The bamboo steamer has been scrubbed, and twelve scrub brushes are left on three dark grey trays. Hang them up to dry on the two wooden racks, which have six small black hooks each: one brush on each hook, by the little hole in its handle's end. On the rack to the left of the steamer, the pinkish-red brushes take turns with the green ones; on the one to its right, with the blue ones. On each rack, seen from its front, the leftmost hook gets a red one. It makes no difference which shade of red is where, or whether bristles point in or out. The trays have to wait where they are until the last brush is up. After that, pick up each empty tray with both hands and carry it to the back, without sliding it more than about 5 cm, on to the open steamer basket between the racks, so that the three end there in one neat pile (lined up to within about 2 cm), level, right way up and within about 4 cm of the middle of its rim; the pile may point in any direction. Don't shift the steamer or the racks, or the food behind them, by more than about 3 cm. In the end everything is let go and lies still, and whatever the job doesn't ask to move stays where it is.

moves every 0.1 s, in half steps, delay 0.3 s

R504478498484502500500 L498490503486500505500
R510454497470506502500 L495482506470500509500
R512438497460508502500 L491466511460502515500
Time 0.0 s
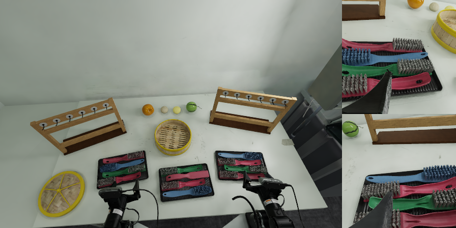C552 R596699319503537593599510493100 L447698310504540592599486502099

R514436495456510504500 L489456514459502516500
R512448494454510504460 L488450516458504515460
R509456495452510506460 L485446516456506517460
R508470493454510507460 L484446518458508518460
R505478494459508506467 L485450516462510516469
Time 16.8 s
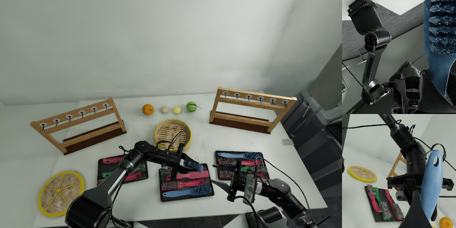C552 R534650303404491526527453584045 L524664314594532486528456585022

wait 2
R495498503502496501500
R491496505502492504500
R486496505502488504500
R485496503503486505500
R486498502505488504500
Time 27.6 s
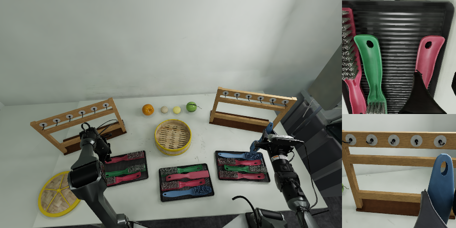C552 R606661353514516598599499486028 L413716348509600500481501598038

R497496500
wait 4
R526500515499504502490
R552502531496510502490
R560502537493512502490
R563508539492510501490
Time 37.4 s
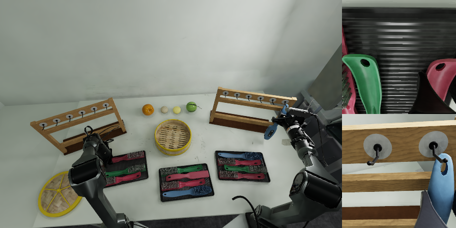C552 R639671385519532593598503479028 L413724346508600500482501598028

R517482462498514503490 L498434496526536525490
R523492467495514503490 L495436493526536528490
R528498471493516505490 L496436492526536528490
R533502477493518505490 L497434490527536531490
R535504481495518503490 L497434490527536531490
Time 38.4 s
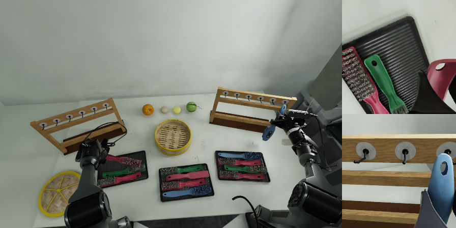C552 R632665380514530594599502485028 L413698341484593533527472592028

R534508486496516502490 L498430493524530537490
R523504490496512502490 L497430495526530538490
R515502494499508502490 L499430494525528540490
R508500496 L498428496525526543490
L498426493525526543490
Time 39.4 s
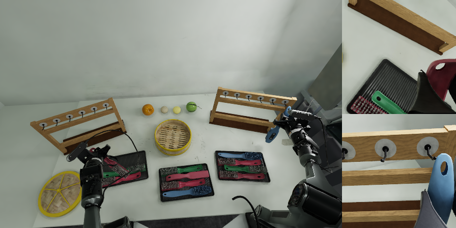C552 R637666378522533592597503476028 L414673335464563569573472563028

L499430494518514539490
L498440496516512535490
L497456498512506524490
L497462500510506520490
L498464499509504517490
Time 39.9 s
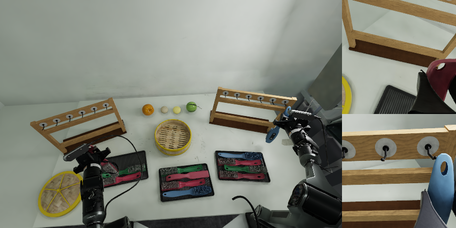C552 R637666378522533592597502476028 L414662333459544580585487551028

L498462499509504517490
L498462499509504517490
L498464499509504517490
L500464500509504517490
L500466500509504515490
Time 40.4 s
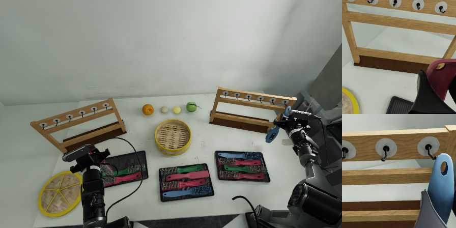C552 R637666378521532592597503477028 L414658332457537582588494548028

L499472502507502511490
L499476502507502508490
L499480502506502505490
L499482502505502504490
L500482503506502502490
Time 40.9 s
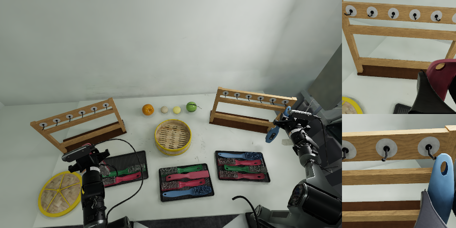C552 R637666378521532592597503477028 L414655331457533584589499546028

L500482503506500502490
L500482503506500502490
L499486502
L502488501
L502492501
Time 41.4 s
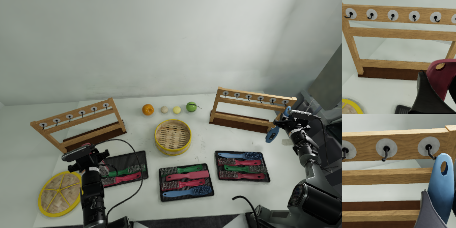C552 R637666378521532592597503477028 L413654331456531584589500546028

L502496501
hold
hold
hold
hold
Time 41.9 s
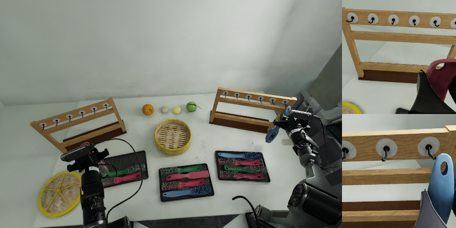C552 R637666378521532592597503477028 L413653332456530585589500546028

L498502522501504498490
L498502542502508497490
L497502556505512497490
L495512562504512495490
L495514562504510495490
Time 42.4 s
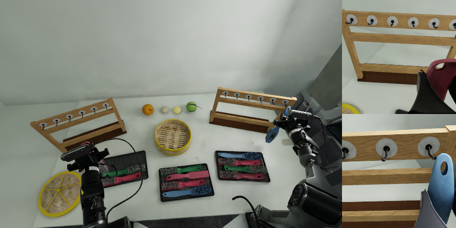C552 R637666378521532592597503477028 L414651334458528586590499544028

L493514561502508497490
L493514561504504498490
L495516562
L495518562
L493514561503502500490
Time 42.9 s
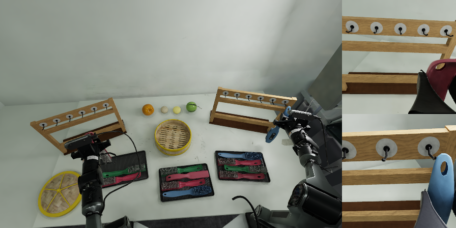C552 R637666378521532592597503477028 L413654347465528590593497537028

L497510543502496501490
L497512543499494502490
L497510543498492503490
L494512536495490503490
L491516534490488503490
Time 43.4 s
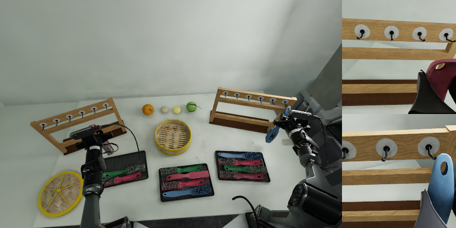C552 R637666378521532592597503477028 L413657358467526591594496535028

L491518534492490501490
L493518535492492501490
L496516525494496501490
L497514520493496502490
L498512519493496499490
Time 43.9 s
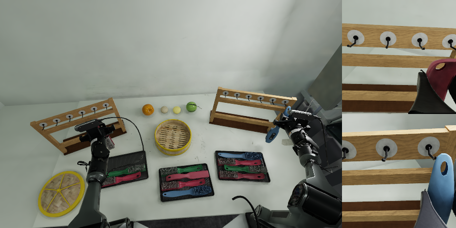C552 R637666378521532592597503477028 L412658366461527588591498541028

L498512519493496499490
L498514519493496499490
L498514519493498499490
L500514520493498499490
L500512516493498499490
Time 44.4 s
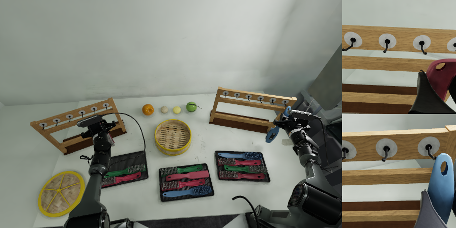C552 R637666378521532592597503477028 L411658370458529586590500544028

L503512510
L503510505
L505510504
L505510504
L505510504
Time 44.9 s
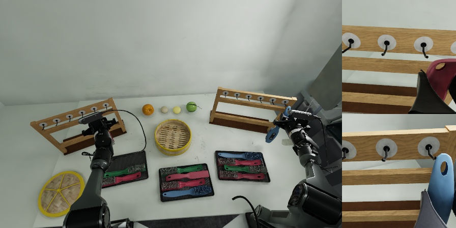C552 R637666378521532592597503477028 L410659372455531584588501547028

L503508502
L503504502
L503502502
hold
hold
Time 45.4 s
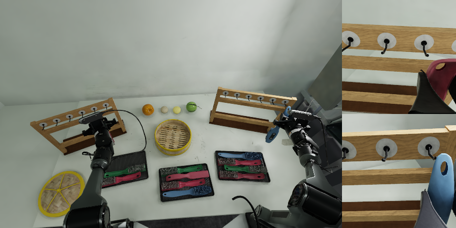C552 R637666378521532592597503477028 L410660372455532584588502547028

hold
hold
hold
hold
R498500506 L496502502
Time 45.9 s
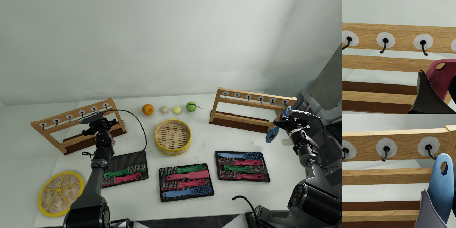C552 R637666378521532592597503477028 L411660373456532584589501546028

R497498513 L492504504
R498496516500498500490 L491504505500502500490
R502502517 L488502509
R505510517 L487502510
R503512512 L485504509
R501506511 L485504509
R501502508 L489504511
R499502507 L489502514
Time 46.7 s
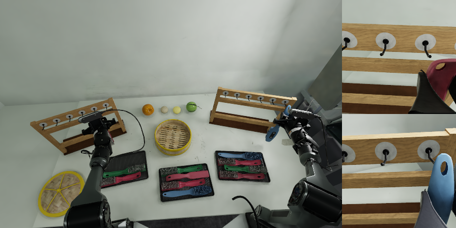C552 R638666379521532592597503477028 L409661375457532584589502545028

R499502507 L493502509
R499504507 L496500505
R499502507
R500502510 L497496500
R499502514 L496496499
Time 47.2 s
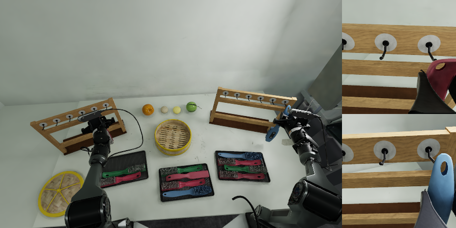C552 R638666380521532592597503477028 L407663377458533584590502544028

R500504516
R500500500500500500490 L500500500
R500500500
hold
hold
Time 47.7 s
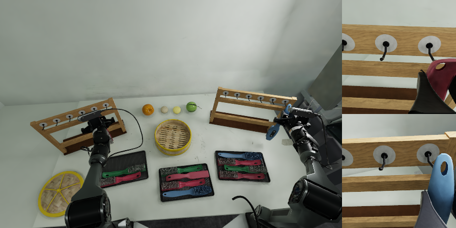C552 R639665381521531593597503477028 L407662377457532585590501544028

R498502493 L495500496
R496504489 L495500496
R497506488 L495500496
R494510488 L497502498
R495508491
R497506495
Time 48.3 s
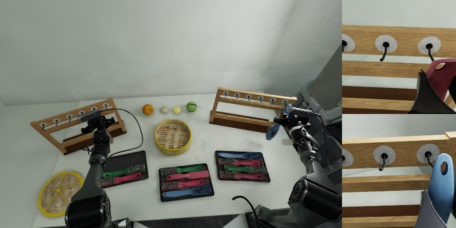C552 R638665381521532592597503477028 L407662377457532585590501545028

R497504498
R497502500
R496504499
R498504499
R500504497
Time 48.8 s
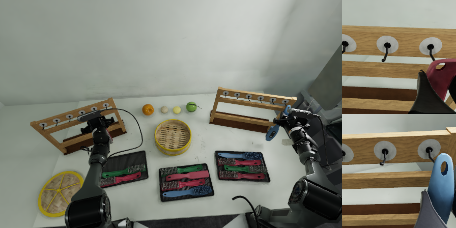C552 R638666380521531593597502477028 L407662377457532585589501545028

R500504497
R500504497
R500504497
R500504497
hold
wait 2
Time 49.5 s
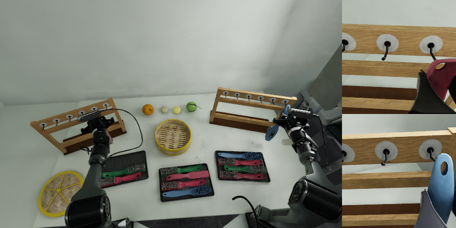C552 R638666380521531593597503477028 L407663377457532584589501545028

R498500499 L498496499
R497498500 L498496499
L498496499
L500494500
R500498503 L498494506
R502498507 L494496511
R504498508 L495494513
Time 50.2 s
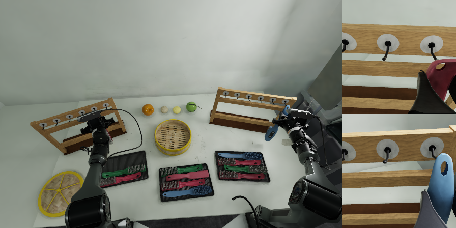C552 R637667380521532593597503477028 L407663377457532584590502545028

R504498511 L493500515
R506498515 L495504516
R505496514 L495504513
R506500515 L495502513
R506502518 L493504515
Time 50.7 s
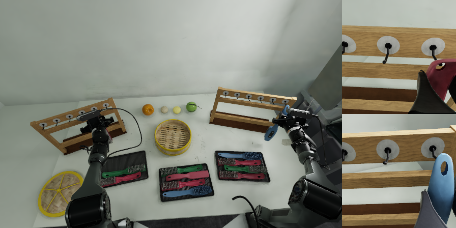C552 R637667381521532592597503477028 L406663378457533584589502545028

R505504517 L495502513
R505504514 L496504515
R506504515 L496504515
R505502514 L495504513
R503504515 L495500509
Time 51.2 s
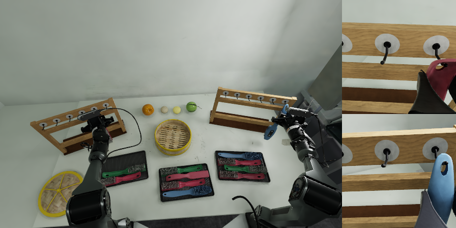C552 R638668383521532592597503477028 L405665380458533584590502544028

R505506517 L495498506
R505504514 L496498505
R503504510 L496498505
R502502507 L496498505
R501502506 L498498503
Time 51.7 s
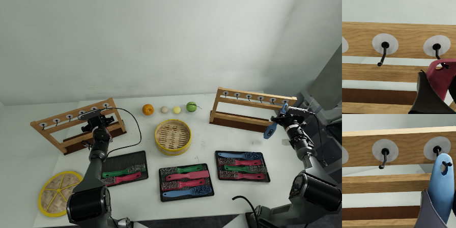C552 R639669385522532592597503476028 L405666381458533585590501544028

R501502506
R501502506
R501502506
hold
hold
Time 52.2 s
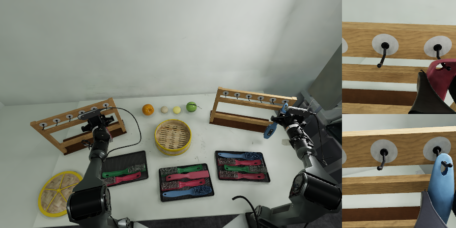C552 R639669386522532592597503476028 L404666382458533584590501544028

hold
hold
R498500499500500500514 L500498500500500500514
R498500499500500500512 L500498500500500500512
R498500499500500500508 L500500500500500500507
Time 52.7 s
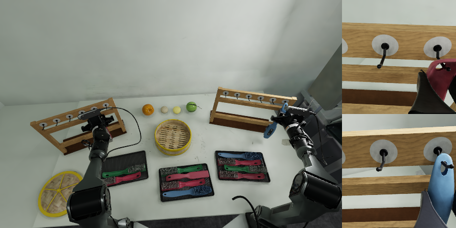C552 R639669386522532592597503476028 L404666382458533585590501544028

hold
hold
hold
R497500490 L503502490
R495500481 L508502481
